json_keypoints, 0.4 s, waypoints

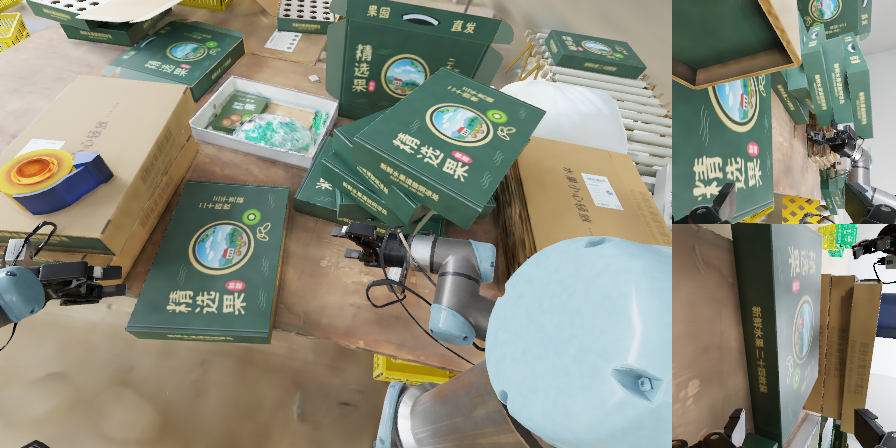R 447 -114 157, 48 78 -39, 10 39 91, 88. L 383 314 197, 14 -93 -33, -10 -34 93, 87. Camera 77 3 767, 56 -16 -81, -16 -98 8
{"right": {"points": [389.2, -208.7, 204.3, 441.2, -135.6, 108.1, 452.2, -93.3, 206.3]}, "left": {"points": [365.5, 425.6, 235.9, 377.2, 295.1, 246.6, 388.2, 332.0, 146.4]}}

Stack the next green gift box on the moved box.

{"right": {"points": [313.5, -325.5, 299.5, 375.9, -259.9, 204.2, 392.6, -220.6, 302.7]}, "left": {"points": [473.0, 286.5, 282.4, 451.7, 157.6, 297.6, 469.8, 187.6, 195.8]}}
